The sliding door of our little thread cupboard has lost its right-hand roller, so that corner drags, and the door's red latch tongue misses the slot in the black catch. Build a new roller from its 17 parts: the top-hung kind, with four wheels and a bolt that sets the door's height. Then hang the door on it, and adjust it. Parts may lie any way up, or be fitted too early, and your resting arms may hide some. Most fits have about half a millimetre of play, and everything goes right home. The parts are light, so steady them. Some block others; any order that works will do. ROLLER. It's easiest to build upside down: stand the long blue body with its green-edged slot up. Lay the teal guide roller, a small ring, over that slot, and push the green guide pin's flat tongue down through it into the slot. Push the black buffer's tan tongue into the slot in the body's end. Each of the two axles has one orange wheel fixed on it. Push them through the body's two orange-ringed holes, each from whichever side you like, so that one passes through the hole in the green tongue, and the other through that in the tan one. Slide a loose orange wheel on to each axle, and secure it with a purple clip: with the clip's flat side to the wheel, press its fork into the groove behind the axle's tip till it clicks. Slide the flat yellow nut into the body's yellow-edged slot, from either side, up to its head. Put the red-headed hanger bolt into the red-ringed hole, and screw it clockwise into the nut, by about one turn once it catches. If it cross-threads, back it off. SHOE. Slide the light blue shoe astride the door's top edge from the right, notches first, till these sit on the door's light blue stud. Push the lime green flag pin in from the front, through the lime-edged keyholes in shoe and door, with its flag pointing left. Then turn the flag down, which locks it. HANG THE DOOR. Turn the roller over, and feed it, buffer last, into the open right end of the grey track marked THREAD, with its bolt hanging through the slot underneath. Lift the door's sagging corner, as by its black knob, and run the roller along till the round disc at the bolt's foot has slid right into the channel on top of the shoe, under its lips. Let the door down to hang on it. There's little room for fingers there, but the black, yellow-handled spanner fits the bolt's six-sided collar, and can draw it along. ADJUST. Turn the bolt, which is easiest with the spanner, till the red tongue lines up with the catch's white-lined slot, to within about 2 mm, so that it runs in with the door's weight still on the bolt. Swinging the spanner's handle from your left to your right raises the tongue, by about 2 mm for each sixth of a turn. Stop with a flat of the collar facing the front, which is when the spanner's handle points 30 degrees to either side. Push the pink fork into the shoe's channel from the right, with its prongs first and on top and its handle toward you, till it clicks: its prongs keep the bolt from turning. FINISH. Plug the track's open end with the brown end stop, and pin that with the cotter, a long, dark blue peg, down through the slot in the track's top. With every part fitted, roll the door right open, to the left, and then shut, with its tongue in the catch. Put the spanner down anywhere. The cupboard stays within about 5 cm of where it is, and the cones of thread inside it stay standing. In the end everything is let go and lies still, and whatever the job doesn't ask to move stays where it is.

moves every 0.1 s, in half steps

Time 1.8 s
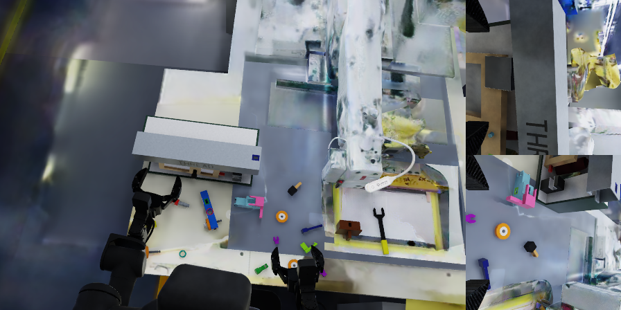C569 R551821298496557582600498506106e558754168 L444820361523524594597501476105e414782219

R453508526476494496460 L520522467493520506460
R407516554451490495460 L539544433485542513460
R370496585444484493460e461700742 L544560415480550518460e406466492
R357496595446482495460e483684804 L546556414482550516460e412466504
R383484577452482493470e520634796 L529534448488532510463
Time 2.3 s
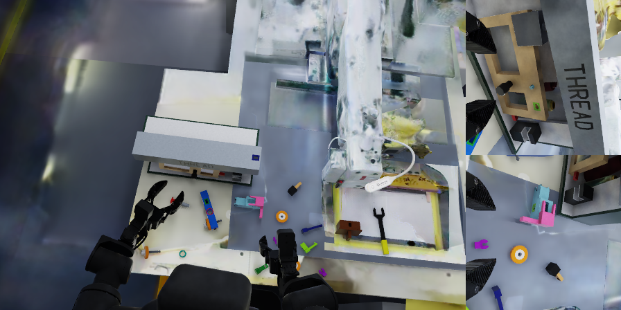C569 R538828303495578562600501506062e556773187 L453829347548537580584506446061e401777218

R379482587450472485480e515592827 L529536448488530510473
R367486594441466484490e619512880 L542544430485542513485
R347492611448460484500e596484880 L545554416482550516494
R353508613448462479500e553462868 L545554416482552518500
R376542606463470473500e509454801 L545556418482552518500
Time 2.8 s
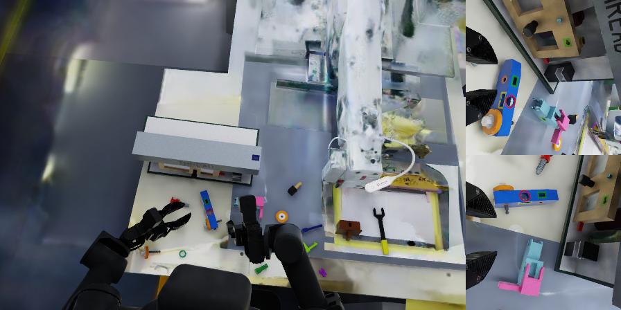C569 R505831319484591539598508520043e562783234 L463842327569555548554505416033e390772224

R395562605486478473500e473454718 L545554418482550516500
R400570593512484484500e458470616 L532542439487538512500
R391566562525486501500 L522528460492526509500
R418550534520490505500 L511514480497512505500
R442536517511492503500 L503504495
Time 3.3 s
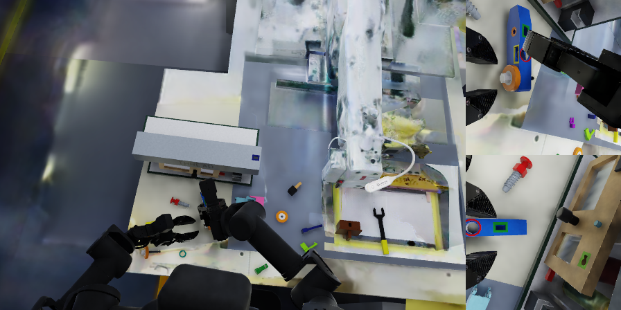C569 R482845337485587547595499531043e555778259 L470849316573563525532500405033e387771231

R474516512506496500500 L499502498
R492504502
R498500501
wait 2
R496514509 L511512503
R492526517499500502500 L523522506
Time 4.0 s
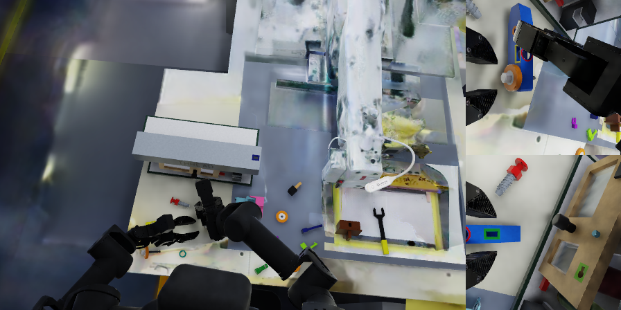C569 R479848339484586548595499532043e553777261 L471851316573564525532501405033e388772232

R495522512 L521516507
R496520509 L517510508
R495520510e499490519 L515510508
R496520509e502488522 L516510506
R502512508 L509506504
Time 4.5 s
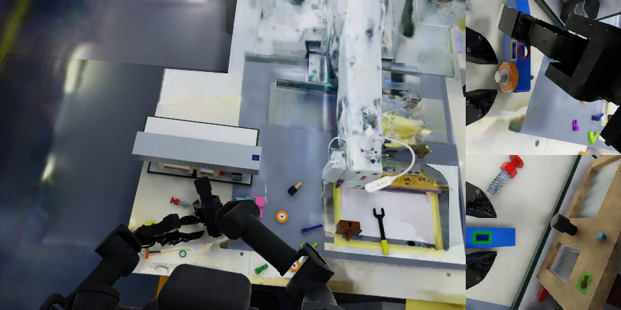C569 R477853342484586548595500532043e552776264 L474854317573564525532501405033e391774234

R505512505 L509504504
R501514504 L510506505
R500514508 L512506505
R496512507e499490517 L510506505
R496512507e499490519 L512506505
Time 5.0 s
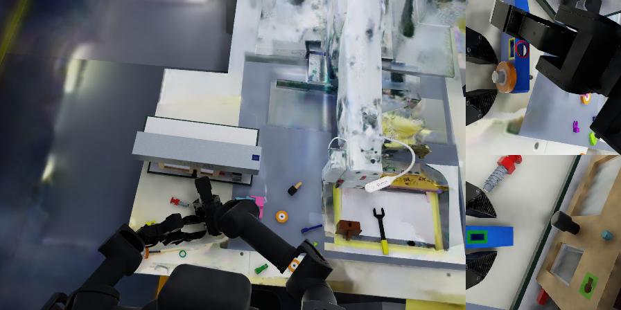C569 R477855343484586548595501532043e551775266 L476856317573564525532501405033e393775235

R502508506 L507504504
R504506501 L505500503
hold
hold
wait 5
R502500499500500500460 L500500500499500498467
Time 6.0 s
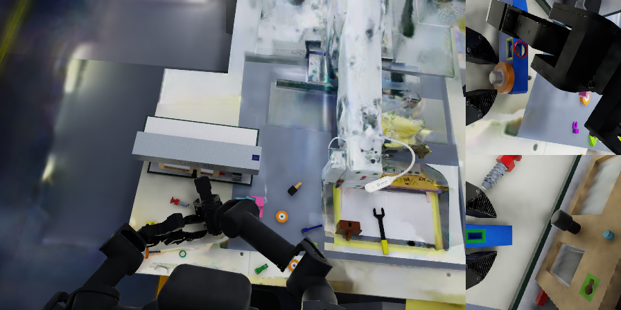C569 R477856343484586548595500532039e551774267 L477856318573563525532501405029e394776235

R502500499500500500460 L500500500499500498467
R500500500500500500466 L500500500500500500476
R500500500500500500475 L500500500500500500485
R500500500500500500475 L500500500500500500485
R500500500500500500475 L500500500500500500485
L491500496
L484500494
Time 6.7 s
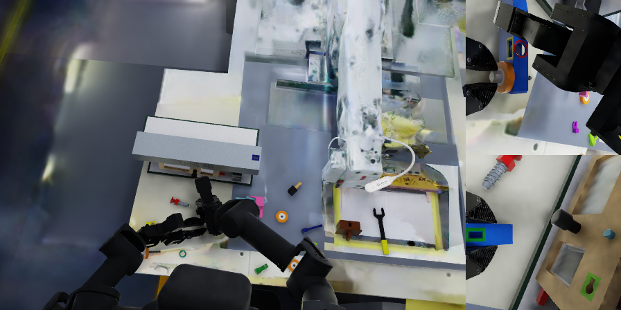C569 R477856343484586548595500532026e552774267 L477856317573563525532501405015e393776235

L470500490
L459500487
L457502487
R505500503e508490512 L462502490
R507502502e508490514 L468504490
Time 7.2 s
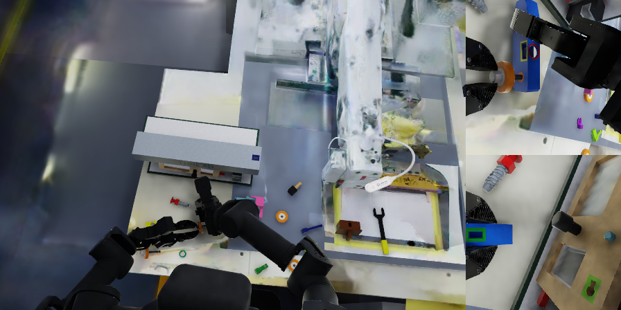C569 R477856343484587547595501532026e552774268 L470855315574563525532500405016e389773233

R505500503 L480504495
L482504495
L479504493
L477504494
L482502495
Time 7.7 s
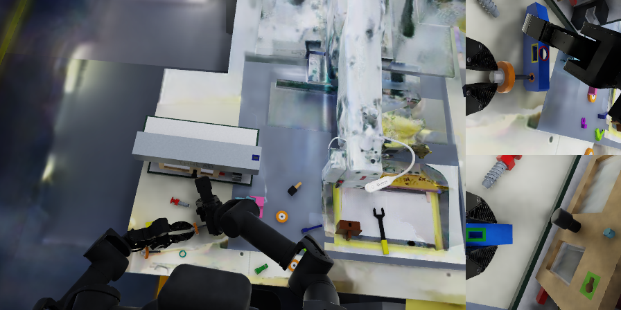C569 R478856343484586548595500532026e553773269 L466856314573563525532501405016e387772232

Re506490513 L482500495
Re506490515 L486502494
L491502496
L495502497
L496500499
L496500499
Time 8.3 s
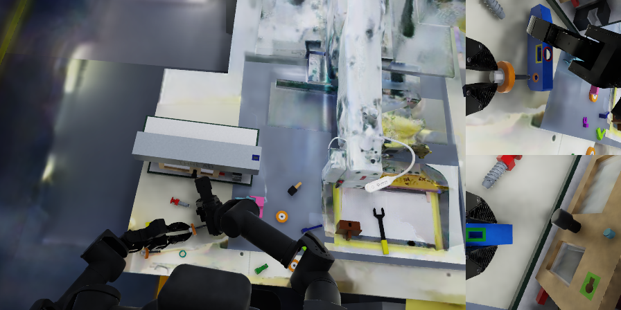C569 R478856343484586548595500532026e553772270 L464856313573563525532501405016e386771231

hold
hold
hold
hold
R501474487500486500490 L488472508495494510490
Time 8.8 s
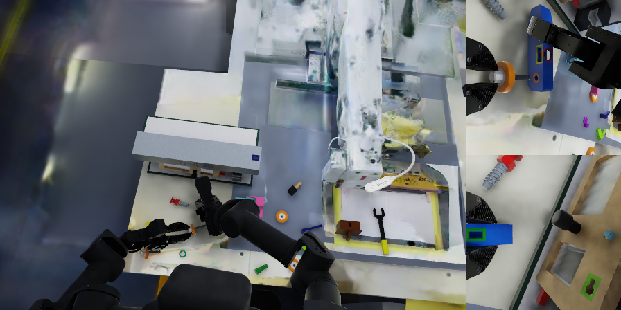C569 R478856342483587547594500534026e555771271 L463856313572565525533500406016e386770232

R501446475500470500490 L475444515490490522490
R502452456502446499490 L460444534487482535490
R501474439502430501490 L449464542482476545490
R510492426501424498490 L459494539486480539490
R511490428503422497490 L477516536493488527490
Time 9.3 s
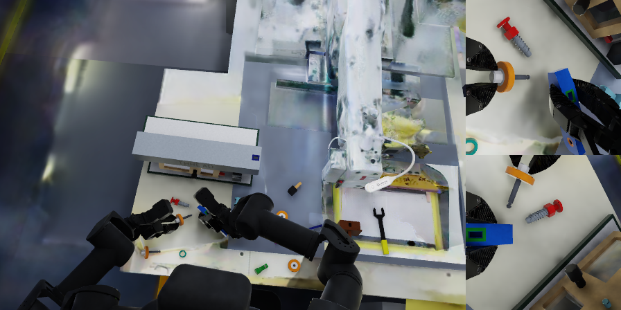C569 R478849328461586532564500577026e570762275 L451850320544587524548500412016e384769238

R509486431504422499490 L492530515496494514490
R513490428502424499490 L500526508
R510508441501436498490e525468514 L502514501
R509528452501450498490e506486507 L502506499
R501540468500474500490
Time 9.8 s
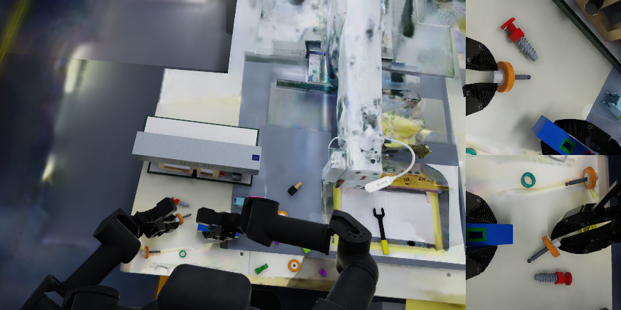C569 R479851314450586508514498599026e578753280 L451854321540589523550500413016e386771241

R505546488499492498490
R499534498
R494520493
R496508495
R496504495
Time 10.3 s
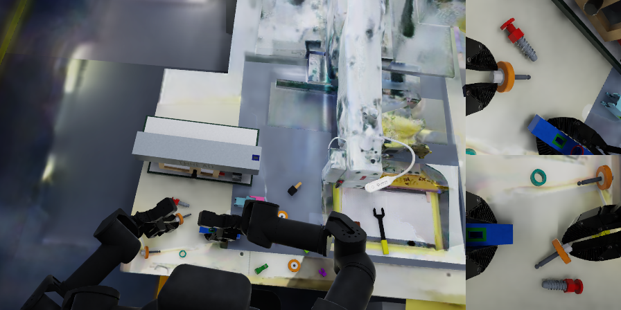C569 R480856314450586508512498599026e576755280 L451854322540589524550501413016e386771241

R496504495
R496502495
R498502494
R498502494
R498504494
R498504494
R498502494
R498502494
R498502494
R498502494
R498504494
R498504494500500500514 L500500500500500500514
R498502494500500500513 L500500500500500500513
R498502494498500501512 L501498502500500500511
R498498501500500500505 L501498502500500500505
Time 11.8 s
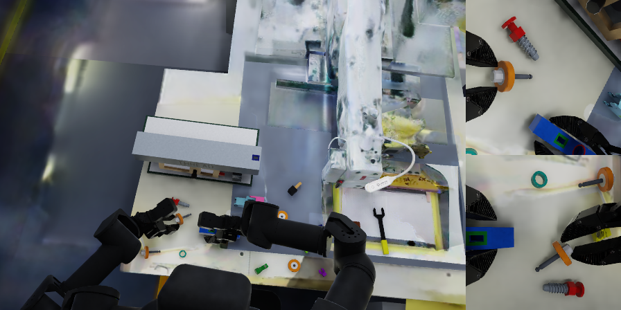C569 R480857313450586507512499599037e576755279 L450854321539589523550501413027e386771241

L501498502
hold
hold
hold
R512476499 L490472495
R526452497 L480446489499500498500
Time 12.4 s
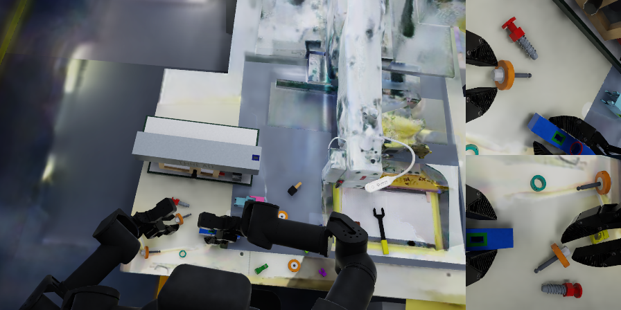C569 R481854312450586507512499599038e578754279 L450851320540589523550500413028e385770240

R536430517498514509500 L507420488505510482500
R534422532495530518500 L542408486509518466500
R534426555491550526500 L564434484511526457500
R531432566488562531500 L573466485512532455500
R546450574489570526500e541522432 L574502483509538458500
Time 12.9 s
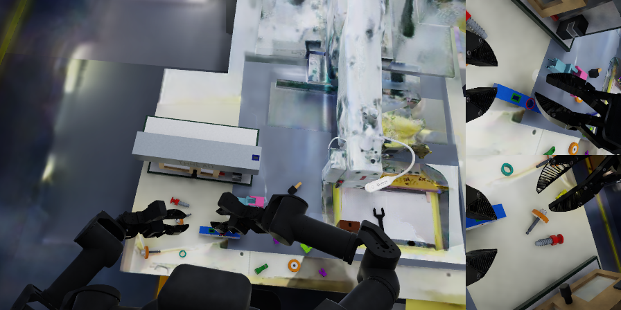C569 R489836324440577523547511587038e591751270 L465834317572568517527495404028e381767236

R559466575490572522500e531526433 L580516483509542460500
R571482567486574516500 L581550485509546466500
R582492568484574511500 L575580487509548473500
R591500563485574504500 L554576493505534482500
R596504560484574501500 L534558501503520489500
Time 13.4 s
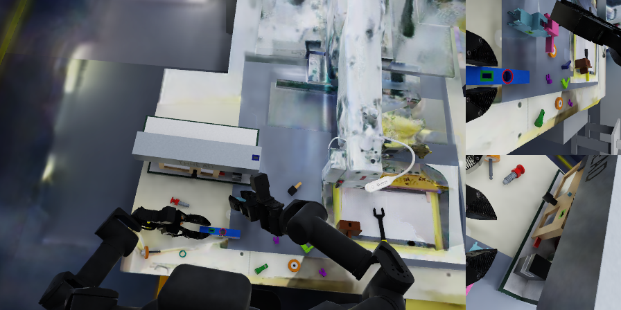C569 R508832341457576549589526538038e596756258 L482847313588546491490500401028e397777249

R597510547483570499500 L511530503501508496500
R600512544482570495500e485530477 L503512503
R598522530479568493500e474536482
R595528525479566493500
R598542514477566492500
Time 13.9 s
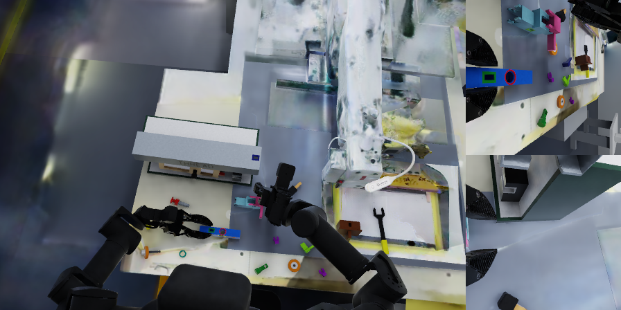C569 R533837350494586550594521475038e591763255 L484849313589545489488500401028e401778253

R596546508474564491500
R594552500474562489500
R594554500474562489500
R570542499481548493500
R551526502488534495500
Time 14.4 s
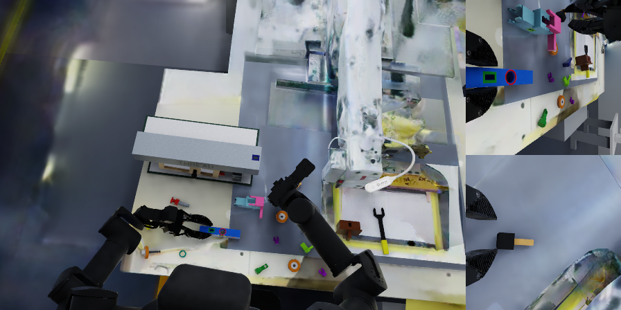C569 R555848350522594528572504430038e582768259 L483849313588545489488500401028e401778253

R525512501493516498500
R509504502
hold
hold
hold
R505512505488502510505 L516508498500498500514
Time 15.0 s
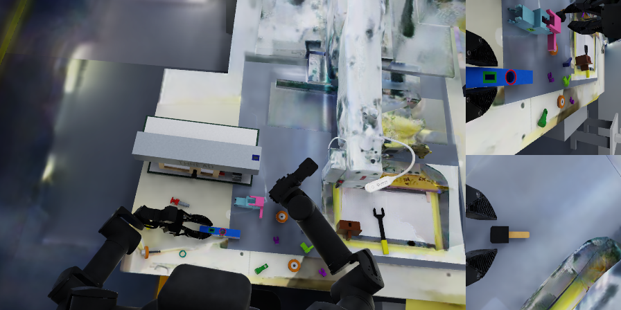C569 R556850349522595523568502427038e580768261 L484850313588545489488500401029e401778253

R510520507479502521505 L530516498500498500514
R516508514487502514500 L528510496499498498511
R514510513 L522508498
R502522506 L521510500
R504524501 L524510497
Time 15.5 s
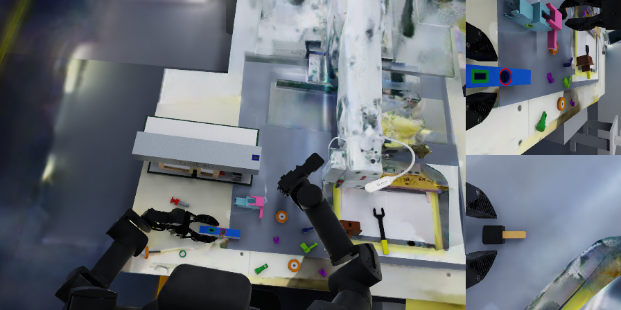C569 R558854351514598515568502426042e579766266 L490853312589545490489499401041e405780253

R502514501 L515506500
R502512501 L513504501
R501512502 L513506501
R502514499 L516506499
R501514502 L515506500
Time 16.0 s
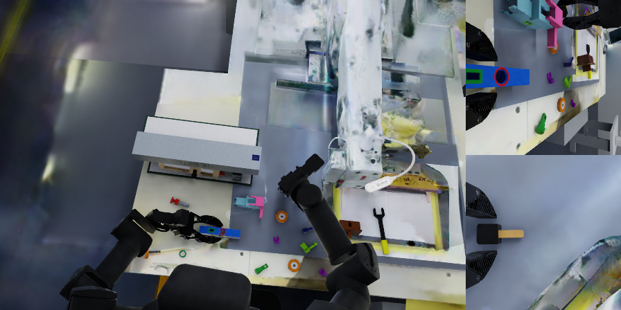C569 R559857352514598515567502426042e577766267 L493854312589545490489499401041e407780254

R501514502 L516504499
R502510501 L513504501
R502506499 L506502500
hold
hold
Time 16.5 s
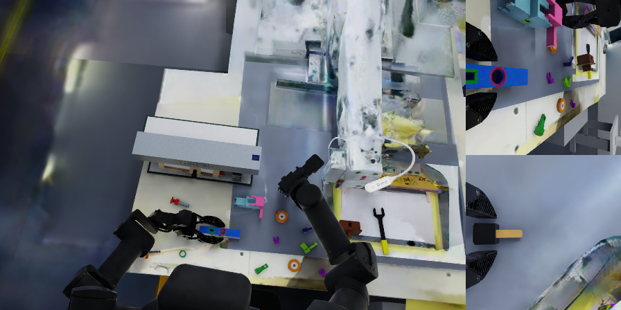C569 R559859352514598515568501426042e577766267 L495855312589545490489499401041e409781255

hold
R498500501498500501460 L501500502500500500460
R500500500498500501460 L500500500500500500460
R500500500500500500467 L502500499500500500468
R499500498500500500475 L502500499500500500475
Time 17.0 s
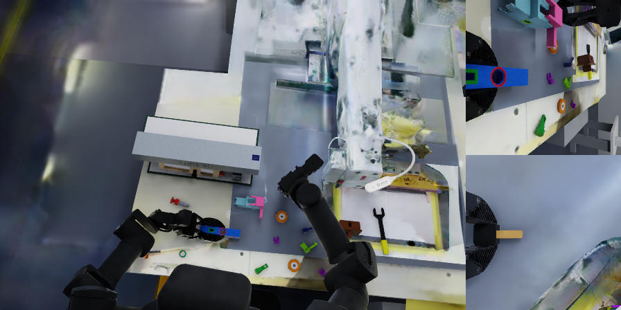C569 R559859352514598515568501426026e577766267 L494855312589545490489500401026e409781255

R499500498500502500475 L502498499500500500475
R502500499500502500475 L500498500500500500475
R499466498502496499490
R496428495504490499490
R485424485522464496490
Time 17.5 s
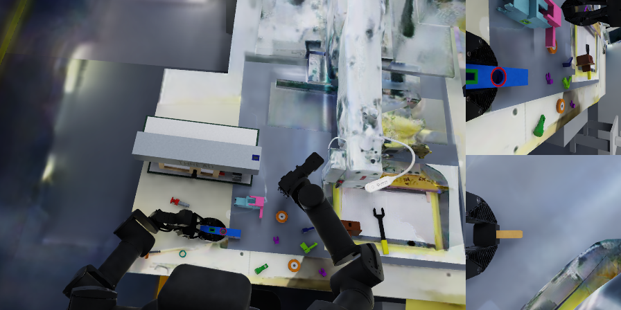C569 R558850352514597520573503431026e582764264 L495855312589545490489500401026e409781255

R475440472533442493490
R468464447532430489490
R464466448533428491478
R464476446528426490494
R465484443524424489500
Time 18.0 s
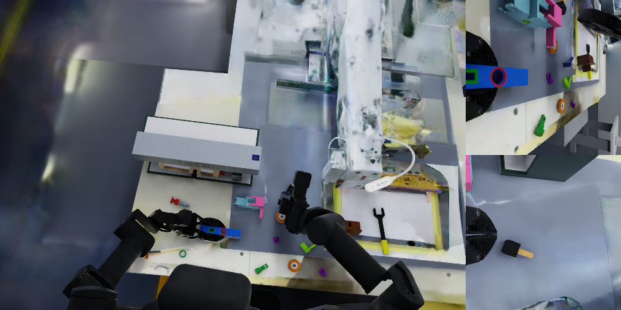C569 R549840343498585553599509490000e600757248 L495855312589545490489500401026e409781254

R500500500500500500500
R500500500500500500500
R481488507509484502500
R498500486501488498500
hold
